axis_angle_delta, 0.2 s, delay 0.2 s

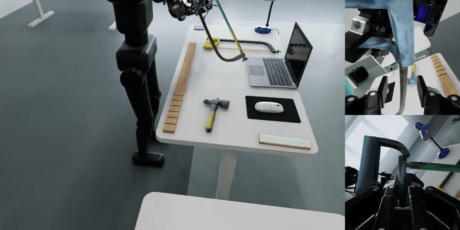R 338 34 360, 31 95 -7, 60 -25 -76, 14. L 313 31 287, 15 -98 -10, -88 -9 -46, 45. Camera 434 -1277 703, -16 76 -63, 98 19 -2

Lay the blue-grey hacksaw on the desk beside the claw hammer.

right position: 0.1 0.1 0.6; rotation: 0.76 -0.62 -0.20 0.9; gripper: 0.0
left position: -0.1 0.1 -0.1; rotation: -0.06 0.98 0.20 0.7; gripper: 4.4
